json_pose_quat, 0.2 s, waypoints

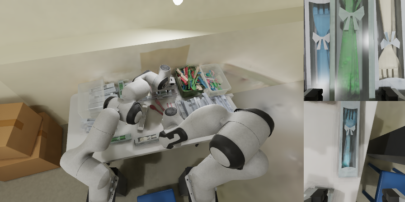R 232 -128 107, -13 -6 -99, -91 -40 15, 62. L 659 -101 38, 0 1 -100, 16 -99 -1, 68. Camera -164 -18 1148, 55 1 -84, -1 -100 -2
{"right": {"position": [0.232, -0.128, 0.107], "rotation": [0.063, 0.835, -0.545, -0.039], "gripper": 0.062}, "left": {"position": [0.659, -0.101, 0.038], "rotation": [0.003, -0.997, -0.082, 0.000], "gripper": 0.068}}

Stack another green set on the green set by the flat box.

{"left": {"position": [0.659, -0.101, 0.037], "rotation": [0.002, -0.996, -0.084, -0.001], "gripper": 0.067}}
